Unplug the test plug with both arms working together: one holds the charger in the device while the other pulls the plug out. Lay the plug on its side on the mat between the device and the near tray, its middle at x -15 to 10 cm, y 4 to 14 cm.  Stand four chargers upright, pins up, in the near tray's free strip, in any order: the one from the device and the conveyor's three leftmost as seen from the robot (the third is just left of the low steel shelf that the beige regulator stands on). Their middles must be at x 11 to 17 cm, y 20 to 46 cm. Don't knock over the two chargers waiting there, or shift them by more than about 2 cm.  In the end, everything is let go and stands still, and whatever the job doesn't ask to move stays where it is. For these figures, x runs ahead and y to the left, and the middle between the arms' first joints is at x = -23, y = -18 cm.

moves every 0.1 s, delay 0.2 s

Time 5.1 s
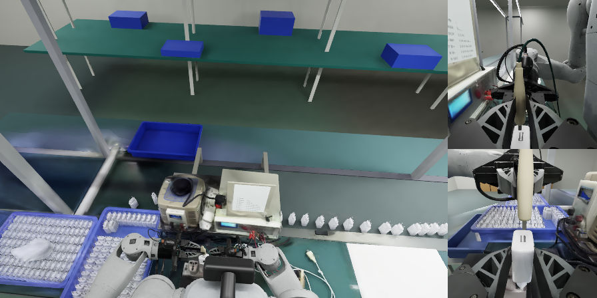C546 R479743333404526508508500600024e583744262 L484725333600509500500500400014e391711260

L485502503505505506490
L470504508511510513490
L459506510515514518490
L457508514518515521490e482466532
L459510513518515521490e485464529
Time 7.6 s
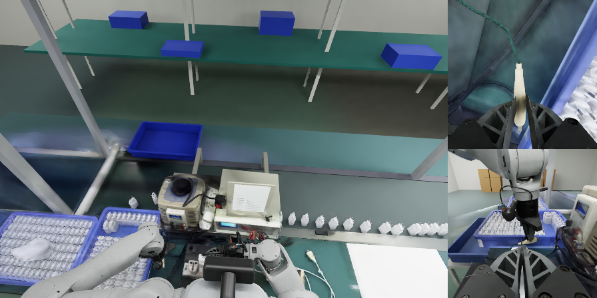C546 R479734333404526507507500600000e583745265 L432773343499600510404502471014e381686281

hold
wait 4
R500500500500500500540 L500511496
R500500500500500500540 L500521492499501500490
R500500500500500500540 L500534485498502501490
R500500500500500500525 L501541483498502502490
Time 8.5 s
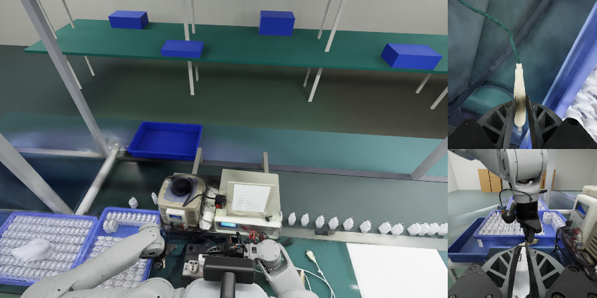C546 R479734333404526507507500600021e583745265 L433775343499599510404502471014e381686283

R500500500500500500512 L500537483497502502490
L499529488498502501490
L499519494
L498513496
L499507498
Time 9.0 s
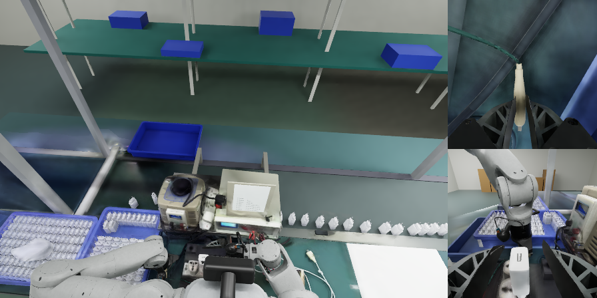C546 R479734333404526507507500600056e583745265 L434792337498600509404501473014e382681293

L499503498e502496508
Le501496505
L499499502
L500499502
hold
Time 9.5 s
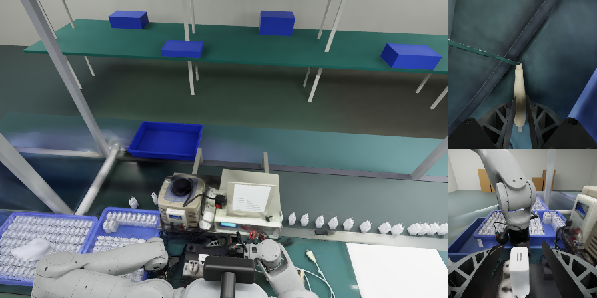C546 R479734333404526507507500600056e583745265 L433794336498600508404500473014e382680297

hold
hold
hold
hold
R500509500 L500499500500500500515
